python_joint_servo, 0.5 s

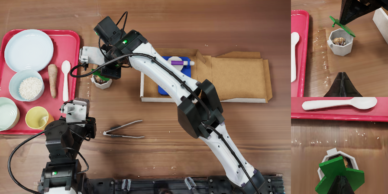R joints 44 145 135 -56 -22 -42, 386 192 100, 2 53 -85, 100 -2 0, 0. L joints 2 31 9 -9 13 9, 249 228 126, 85 -18 -50, -21 -98 0, 0. Camera 45 44 905, 29 0 -96, -2 -100 -1
right.servo_j([0.762, 2.531, 2.356, -0.972, -0.388, -0.726])
right.gripper.move(0.000)
left.servo_j([0.035, 0.538, 0.156, -0.156, 0.232, 0.150])
left.gripper.move(0.000)

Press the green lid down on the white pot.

right.servo_j([0.763, 2.537, 2.367, -0.972, -0.388, -0.719])
left.servo_j([0.035, 0.538, 0.158, -0.156, 0.232, 0.150])
